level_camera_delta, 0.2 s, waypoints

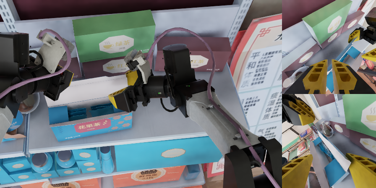R -32 689 421, -92 35 15, 29 39 88, 80. L -163 627 424, 40 67 62, 85 -1 -53, 10. Camera 856, 3 86 51, 100 -4 0

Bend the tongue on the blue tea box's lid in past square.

R500500500500500500499 L506498510503500499490
